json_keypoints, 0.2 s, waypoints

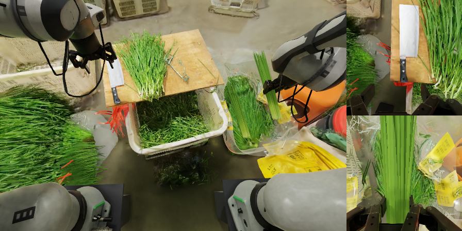R 447 -480 57, 11 2 -99, 5 -100 -1, 42. L 489 253 183, 1 2 -100, 27 -96 -2, 84. Camera 59 0 699, 40 -4 -92, -4 -100 2
{"right": {"points": [434.0, -482.1, 176.3, 445.6, -449.1, 57.4, 448.5, -511.4, 56.7]}, "left": {"points": [487.7, 251.3, 302.6, 502.5, 203.4, 181.8, 474.5, 303.5, 183.4]}}

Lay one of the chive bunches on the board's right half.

{"right": {"points": [473.7, -412.8, 206.0, 489.4, -401.0, 87.1, 490.2, -422.8, 87.0]}, "left": {"points": [479.9, 254.3, 306.6, 494.0, 203.3, 186.9, 467.0, 304.3, 186.3]}}
